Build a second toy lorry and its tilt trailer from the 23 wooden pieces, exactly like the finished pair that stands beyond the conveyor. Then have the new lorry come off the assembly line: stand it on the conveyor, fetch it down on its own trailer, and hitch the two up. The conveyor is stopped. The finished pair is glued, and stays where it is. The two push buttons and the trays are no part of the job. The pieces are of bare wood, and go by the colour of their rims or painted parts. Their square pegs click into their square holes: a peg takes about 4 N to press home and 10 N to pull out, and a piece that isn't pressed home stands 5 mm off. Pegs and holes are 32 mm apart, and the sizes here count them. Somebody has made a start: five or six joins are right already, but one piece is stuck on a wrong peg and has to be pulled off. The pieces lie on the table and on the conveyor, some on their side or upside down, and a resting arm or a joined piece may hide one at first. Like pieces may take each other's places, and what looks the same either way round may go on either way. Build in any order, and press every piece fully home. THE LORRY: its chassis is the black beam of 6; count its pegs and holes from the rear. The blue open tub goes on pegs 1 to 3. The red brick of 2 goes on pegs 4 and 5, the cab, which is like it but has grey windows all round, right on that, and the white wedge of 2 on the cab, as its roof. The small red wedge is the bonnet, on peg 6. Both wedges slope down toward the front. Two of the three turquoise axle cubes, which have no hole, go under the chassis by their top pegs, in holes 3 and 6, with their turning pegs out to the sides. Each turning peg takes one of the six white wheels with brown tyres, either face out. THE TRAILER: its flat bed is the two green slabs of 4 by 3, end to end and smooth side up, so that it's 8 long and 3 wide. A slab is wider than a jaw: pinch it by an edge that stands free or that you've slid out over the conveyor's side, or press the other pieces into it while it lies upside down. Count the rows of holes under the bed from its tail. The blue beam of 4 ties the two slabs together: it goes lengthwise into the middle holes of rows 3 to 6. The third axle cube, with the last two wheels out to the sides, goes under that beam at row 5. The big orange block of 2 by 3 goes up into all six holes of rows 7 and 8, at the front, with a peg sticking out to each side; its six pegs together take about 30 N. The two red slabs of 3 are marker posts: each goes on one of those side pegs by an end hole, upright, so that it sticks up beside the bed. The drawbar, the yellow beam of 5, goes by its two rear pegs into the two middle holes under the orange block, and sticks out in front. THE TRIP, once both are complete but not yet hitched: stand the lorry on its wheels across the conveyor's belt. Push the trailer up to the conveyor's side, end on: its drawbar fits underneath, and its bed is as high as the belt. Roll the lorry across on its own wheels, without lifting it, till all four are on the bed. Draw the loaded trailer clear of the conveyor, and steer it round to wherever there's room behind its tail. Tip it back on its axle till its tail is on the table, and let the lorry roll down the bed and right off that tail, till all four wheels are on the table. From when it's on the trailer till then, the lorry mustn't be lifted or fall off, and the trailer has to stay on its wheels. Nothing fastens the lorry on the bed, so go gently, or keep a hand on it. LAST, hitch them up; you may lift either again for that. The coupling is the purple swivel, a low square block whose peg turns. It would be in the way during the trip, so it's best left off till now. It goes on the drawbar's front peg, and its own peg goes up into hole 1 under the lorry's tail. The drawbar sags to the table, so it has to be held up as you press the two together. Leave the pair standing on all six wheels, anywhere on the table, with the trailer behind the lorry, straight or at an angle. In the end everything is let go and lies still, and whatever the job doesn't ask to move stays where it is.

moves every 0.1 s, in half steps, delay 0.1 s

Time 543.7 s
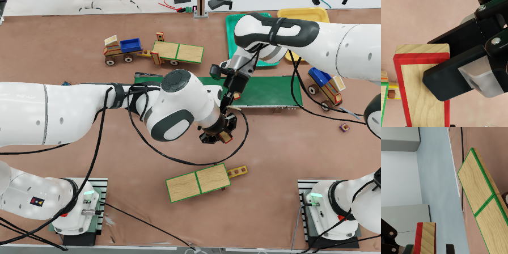C572 R516692317459537416517593533028e605601297 L524694303541590488581470551030e394590275

R498498504 L504502498
R500498504 L504504498
R500500506 L502504498
R506496514 L502504498
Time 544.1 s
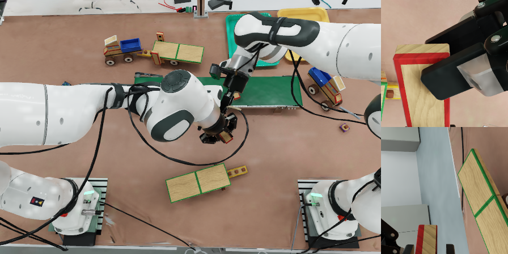C572 R516692317459537417516593533028e605601297 L524694303542590488581469551030e394590275

R512492522
R523486544502502498500
R535482564504504496500
R543492581514514490526
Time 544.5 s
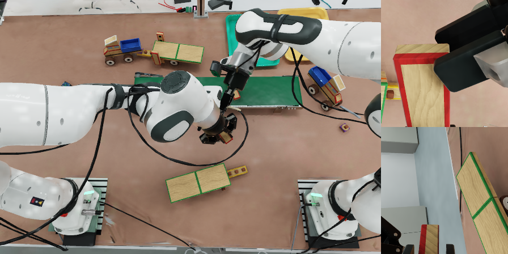C572 R516691321458538418516592535028e605601297 L524694303542590489581469551030e394590275

R547504591522522484526
R545528591536534476524
R541546585548546471510
R541560573556552467500
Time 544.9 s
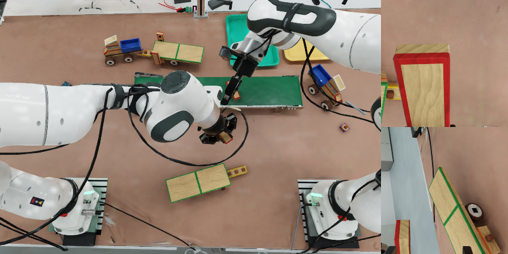C572 R522693337452552429526585545054e609599295 L524694303542590489581469551030e394590275

R545564559561556463500
R547566551561556463500
R549566551560558465500
R551568553558558465500
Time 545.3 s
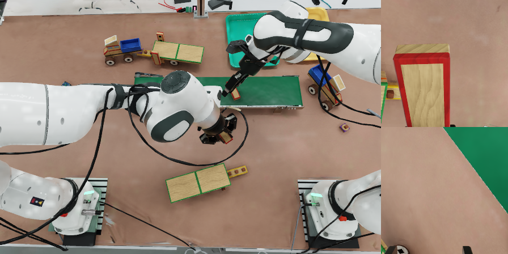C572 R526702351448579467553560559054e614592284 L524694303542590488581469551030e394590275

R553570557558558465500
R551572559558558467500
R545568557554552469500
R532554536540540481500
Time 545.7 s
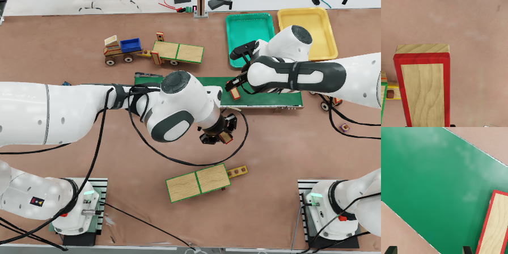C572 R534713364463592516581524553054e615589277 L524694303542590488581469550030e394590275

R526548532530532484500
R520544530522526490500
R521546538520528488500
R518544536520524490500
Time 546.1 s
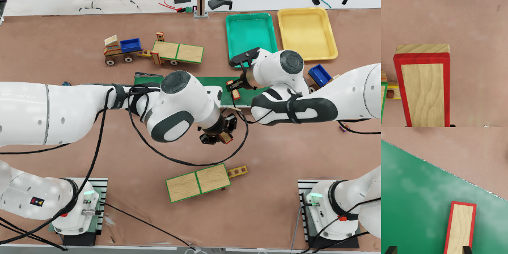C572 R537716368472590533588511545054e613590277 L524694302542590488581469550030e394590275

R514542532520522490500
R510540530518520490500
R504532524512514492500
R500522522508510494500
